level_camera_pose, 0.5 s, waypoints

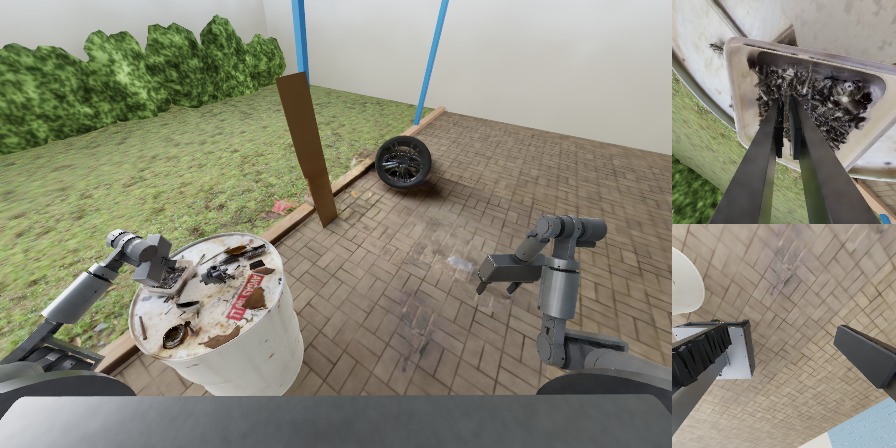R 541 696 411, 3 100 -1, 100 -3 0, 96. L -668 778 548, -10 95 29, 7 30 -95, 5. Base. Camera 850, 0 69 73, 100 0 0
R635674353503600499600497500096 L333695387490595529507530405005 B500500500

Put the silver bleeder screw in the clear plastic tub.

L337687388489596527510528405026 B500500502
